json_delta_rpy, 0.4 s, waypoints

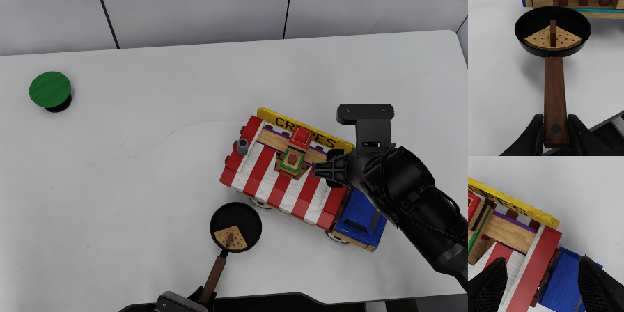R 306 -215 248, 48 -7 -87, -7 -100 4, 53. L 140 27 99, 73 -36 -58, -44 -90 1, 17. Camera 24 -13 940, 40 -2 -92, -6 -100 0

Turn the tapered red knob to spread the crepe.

{"right": {"position": {"x": 13.7, "y": 32.0, "z": 6.0}, "rotation": {"roll": -1.4, "pitch": -6.7, "yaw": -5.9}}, "left": {"position": {"x": -8.9, "y": -40.3, "z": 5.5}, "rotation": {"roll": 0.1, "pitch": -0.5, "yaw": -2.4}, "grip": 0.00}}
